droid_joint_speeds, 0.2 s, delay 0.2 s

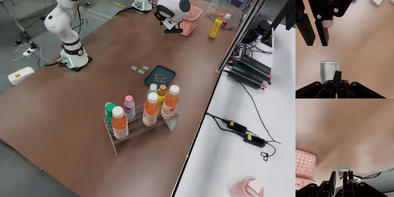R joints 16 32 15 -88 39 107 67, 496 -55 254, -42 57 -70, -80 -60 -1, 16. L joints -58 24 5 -97 -2 125 2, 428 -8 223, 6 -6 -100, -80 -61 -1, 1. Camera 888 -1139 884, -24 54 -81, 87 49 6

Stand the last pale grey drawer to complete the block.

[0.00, 0.00, 0.00, 0.00, 0.00, 0.00, 0.00, 0.81, 0.00, -0.01, 0.00, -0.01, 0.00, 0.01, 0.00, 0.99]
